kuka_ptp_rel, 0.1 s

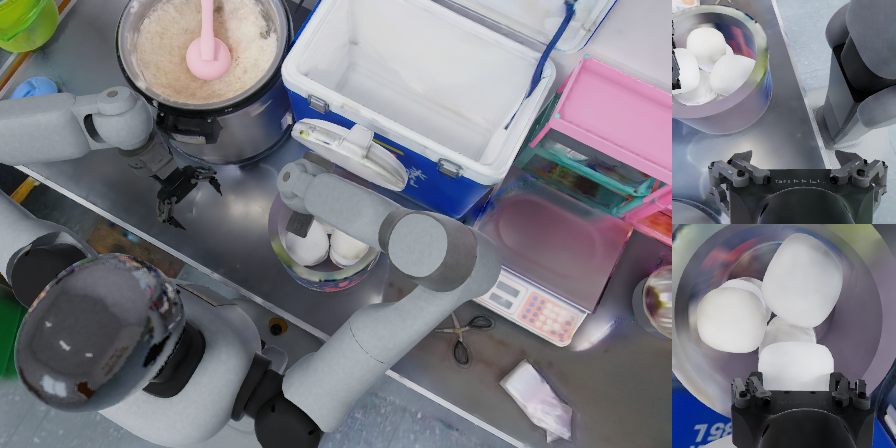R joints -121 -77 76 115 3 1 -46, 407 -47 160, 25 1 -97, -4 100 0, 72. L joints 134 7 -100 -134 -34 36 73, 235 158 237, -11 -41 -90, -97 24 0, 101. Camera 76 -245 1397, 23 12 -97, 48 -88 0

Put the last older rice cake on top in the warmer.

R: PTP_REL {A1 -1.55, A2 -0.70, A3 -0.67, A4 -0.64, A5 -0.90, A6 -0.82, A7 0.72}
R: GRIP(69.0)
L: GRIP(101.8)
